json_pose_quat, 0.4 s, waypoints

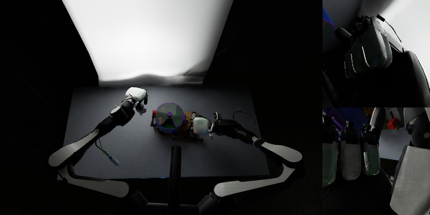R 380 -163 94, -9 0 -100, -12 -99 1, 34, tips 43 100 66, 48 44 74, 19 76 -1, 32 72 -13, 47 73 -29. L 438 155 205, -4 -54 -84, 100 -8 0, 23, tips 14 -95 66, 20 -49 72, 9 -76 -4, 27 -74 -14, 44 -77 -30. Camera -31 42 1209, 42 2 -91, 5 -100 0
{"right": {"position": [0.380, -0.163, 0.094], "rotation": [0.001, 0.997, -0.061, -0.045], "gripper": 0.034, "thumb": [0.043, 0.100, 0.066], "index": [0.048, 0.044, 0.074], "middle": [0.019, 0.076, -0.001], "ring": [0.032, 0.072, -0.013], "little": [0.047, 0.073, -0.029]}, "left": {"position": [0.438, 0.155, 0.205], "rotation": [0.193, 0.705, 0.650, -0.208], "gripper": 0.023, "thumb": [0.014, -0.095, 0.066], "index": [0.020, -0.049, 0.072], "middle": [0.009, -0.076, -0.004], "ring": [0.027, -0.074, -0.014], "little": [0.044, -0.077, -0.030]}}

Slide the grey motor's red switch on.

{"right": {"position": [0.348, -0.120, 0.075], "rotation": [-0.001, 0.997, -0.049, -0.055], "gripper": 0.027, "thumb": [0.044, 0.098, 0.065], "index": [0.048, 0.045, 0.074]}, "left": {"gripper": 0.028}}
